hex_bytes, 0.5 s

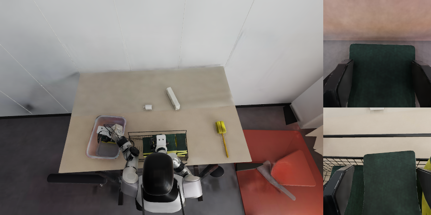R -43 991 362, -22 53 82, 97 16 15, 68. L -390 1078 411, -65 76 7, 10 0 99, 55. Camera 1110, -2 86 50, 100 2 0

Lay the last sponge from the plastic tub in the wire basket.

97184970F8B59A77C210794C81169C7DD91C880824
